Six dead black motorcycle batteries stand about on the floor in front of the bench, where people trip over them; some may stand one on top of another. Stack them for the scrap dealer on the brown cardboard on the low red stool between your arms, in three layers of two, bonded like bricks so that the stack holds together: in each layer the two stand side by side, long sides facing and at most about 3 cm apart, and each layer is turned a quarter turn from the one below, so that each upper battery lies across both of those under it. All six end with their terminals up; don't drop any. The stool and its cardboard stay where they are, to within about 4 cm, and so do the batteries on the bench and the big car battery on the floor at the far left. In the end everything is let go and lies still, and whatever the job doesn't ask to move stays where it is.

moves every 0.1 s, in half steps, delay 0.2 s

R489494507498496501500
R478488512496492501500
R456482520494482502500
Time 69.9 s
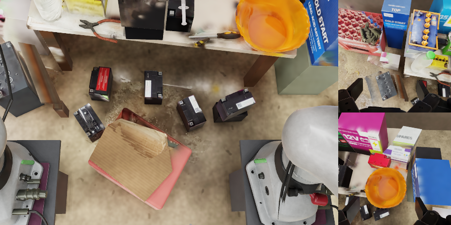C573 R597620368498588547600501503088e588574218 L397619362498588548600500505088e418576212

R437476527490472503500
R415484522486460504500 L511494503
R403494515482454503500 L522486507
R424498509485462504500 L525486508
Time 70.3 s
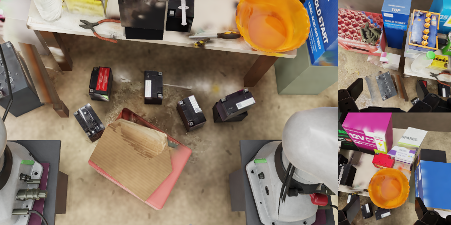C573 R591619370494589545599501513088e591571220 L397619362498588548600500505088e419576212

R425510499484464502500 L545474513
R427520490484462502500 L561464519
R428524484486462502500 L570458521
R424532478486464502500 L584456521
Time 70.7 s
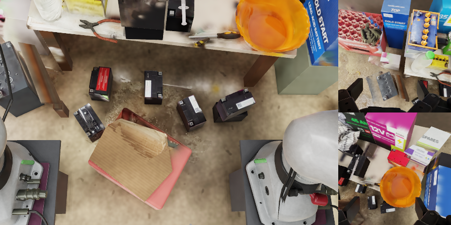C573 R579621370486592537595502530088e597567226 L400618363496587549600502504088e419575213

R425538474486464502500 L596458518497500497500
R424544468486464502500 L604458518495500497500
R440536474490472501500 L586466513493500498500
R441542472492474500500 L588478506493500496500
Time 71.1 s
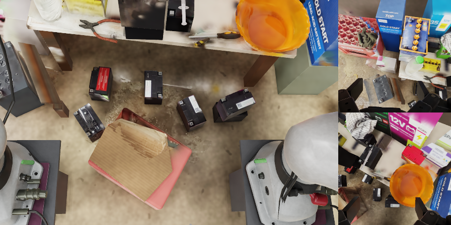C573 R569627367481594528589504545088e601564229 L411613366496587550600503504088e418574214

R440546468492474500500 L595488498493500496500
R435554463492470500500 L606494493493500496500
R445544471494476500500 L589494491495498497500
R445548473496476499500 L587506486495498497500
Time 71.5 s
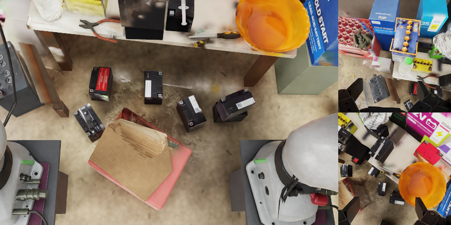C573 R561634363479596521584506555088e604563232 L422611367495587549600504503088e418572216

R446552475496476499500 L586518480495498497500
R439560471496474499500 L594530473493498498500
R448548476496478499500 L576526476493500498500
R450552476496478499500 L573540473495500497500
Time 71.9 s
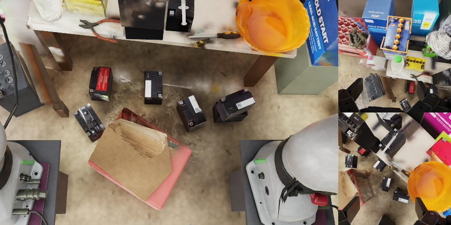C573 R554642358479597515577507563088e606562235 L434613366494587548600505503088e419572216

R450556474496478499500 L569550470495498495500
R445564471496476499500 L574564466495498495500
R455552477498480499500 L561552472
R454556475498480499500 L559556474
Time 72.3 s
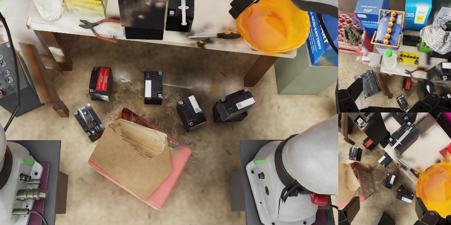C573 R547650353480598509571508570088e607559239 L443620363493589545600506503088e418572216

R454560473498478499500 L560560476
R451568469496476499500 L565570473
R459556476498480499500 L554558478
R460560475498480499500 L552562476501500496500
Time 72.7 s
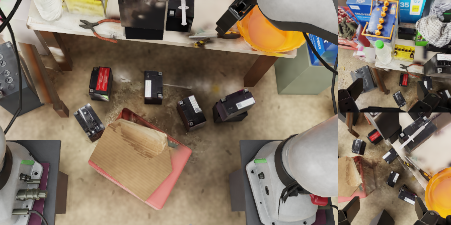C573 R542659349482598505564508576088e606557244 L450628359493589544600506503088e417572215

R460564475498480499500 L552566478
R459574469495478497500 L556578475
R464562474495482497500 L548564479
R466566474495480497500 L546568480
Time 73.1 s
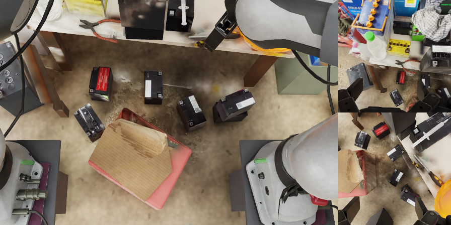C573 R537668345484599502557508582088e605554251 L457638356493589544600507502088e417572215

R469570475497478497500 L548572479501498496500
R468580471497476497500 L552582478
R473566476497480497500 L544568480
R477570477497480497500 L545570482
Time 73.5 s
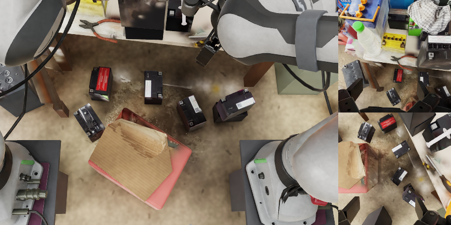C573 R534678340487599498550508586088e601550259 L462648353492589544600507502088e417571217

R480574478497480497500 L545574482498498494500
R481584476497478497500 L549584481498498494500
R484570479497480497500 L541572481498498494500e524478529
R491576480497480495500 L541574483498498494500e530474536
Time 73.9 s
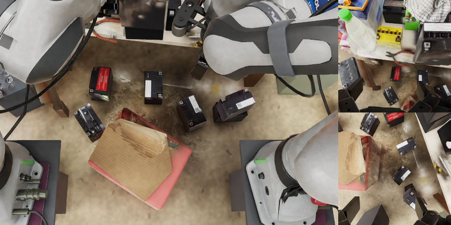C573 R532688337490599496542508590088e594548268 L467658351492589544600508502088e419568220

R494580483497478495500 L540576487
R497588482498476494500 L541584489
R498572486499480496500 L535570491
R507576488498480494500 L535574491498498494500
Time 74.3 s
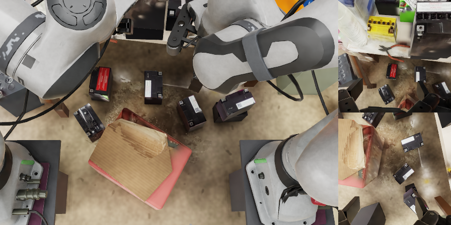C573 R532699334495600494533508594088e586547279 L472669348493590544600507502088e423564226

R514580490498478494500 L537578492498498494500
R521588493498474494500 L541588491498498494500
R515570496499480496500 L533570493497496495500
R525570500498480494500 L531562494497496495500
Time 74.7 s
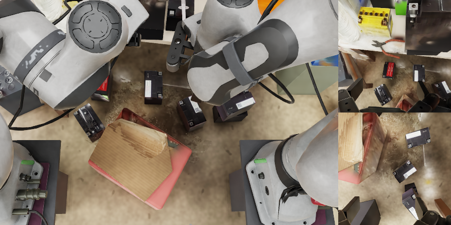C573 R534710331499600492524508597088e576548289 L476680347493589544600507501088e430560233

R533570506500478494500 L534556497497498495500
R540576512500474494500 L539558500498498494500
R533560514501480496500 L535544499
R542562520501480496500 L535542501e548502543
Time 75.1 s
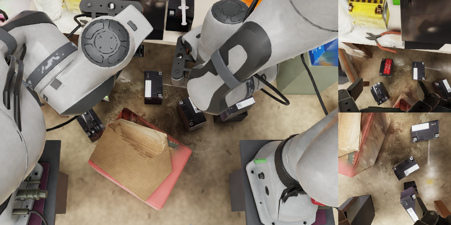C573 R539720330503600492514508599088e567552299 L478690346493590543600507502088e438558242

R552560526501478496500 L535540501e550506541
R564566531501474496500 L535544501
R553552528501480496500 L532532502
R556552531501478496500 L530532503500498494500
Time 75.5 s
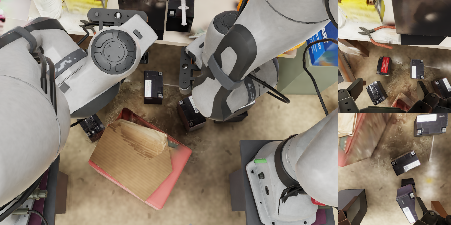C573 R547729330507599492505508600088e561557309 L481697345493590542600507501088e445558248

R559552534501476496500 L532536504500498494500
R568554538503472495500 L532542502
R556544531501478498500 L528532503
R560546532501476498500 L530534505
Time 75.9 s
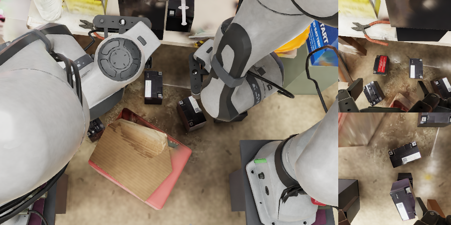C573 R555736333510599493495508600088e556564317 L482703345494591542600506501088e451560253

R563548535501472498500 L533538506
R573552541503468497500 L534548505
R556542533501476498500 L529536507
R552548532501472498500 L530550513
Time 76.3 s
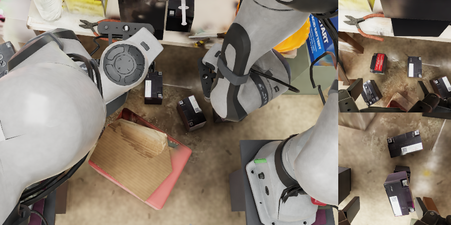C573 R564742336513599494483508598088e554571325 L485709345495591541600505502088e457562258

R545552532502466499500 L535566516
R537546530502466499500 L533566516
R529540523502472499500 L533578522
R520534520502476499500 L535588524506498498500
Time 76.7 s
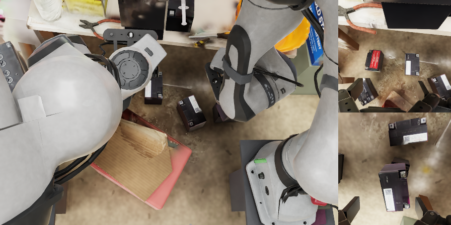C573 R572748339515599497470508595088e551579332 L488716344496592540600504502088e463566264

R511528518502478501500 L540598525
R506520517502484501500 L533580522
R504512515502488501500 L534584526
R502504514502492501500 L538588525503500497500
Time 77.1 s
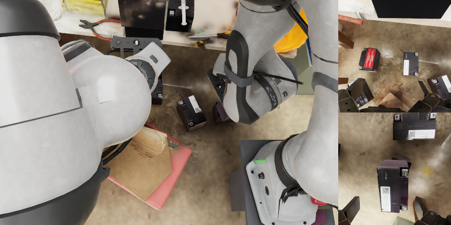C573 R574753340516599498461508592088e549585336 L490727346495592540600504502088e473574270

R502500514502494501500 L544600526
R501498512 L537586523
R501496512 L536590528
R501498510 L539594529
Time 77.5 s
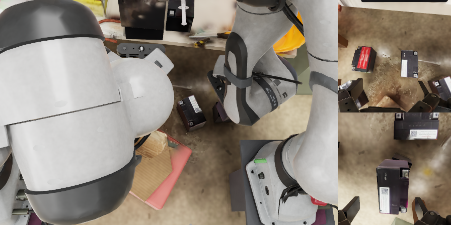C573 R574754340516599498460508591088e548587337 L493738348495592540600504502088e480583275

R500498506 L542602528502500493500
L540586525502500493500
L537592530502500493500
L537594532502500493500
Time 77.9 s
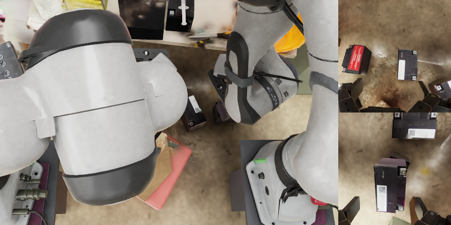C573 R574753341515599499458507591088e549587337 L496749350495592540600504502088e486594280

L542594533502502493500
L539592531502502493500
L537582530502500493500
L534572526502500493500
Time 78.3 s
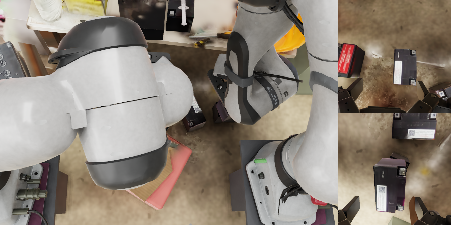C573 R574753342515599499458507591088e549587337 L499760354496592540600504502088e490604284

L533560522502500493500
L532548519502500493500
L529540515500500494500
L526536512500500494500
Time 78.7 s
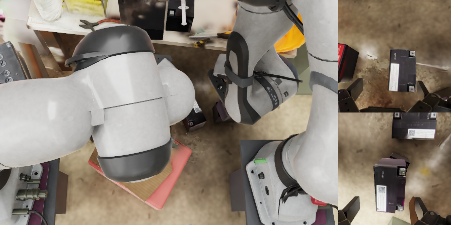C573 R574753342515599499458507591088e549587337 L500768356496591540600503502088e492612287

L524532512500500494500e505538505
L523532510500500494500e505538505
L521530515502500493500
L519524518503500495500
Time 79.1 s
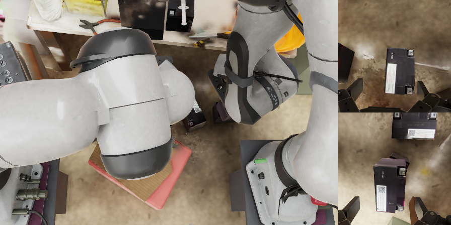C573 R574753342515599499458507591088e549587337 L502772357497592539600503502088e492616288

L518518512503500495500
L519514510
L519510510
L519508508
